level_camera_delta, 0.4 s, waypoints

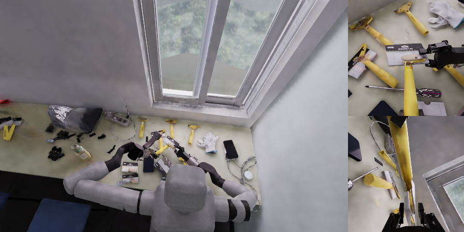R 20 1235 517, -73 0 69, 31 -89 34, 25. L -111 1183 450, 40 87 30, 72 -9 -69, 28. Camera 1328, 1 84 54, 100 -1 0

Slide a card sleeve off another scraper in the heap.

R500500500500500500497 L526468507480490528472
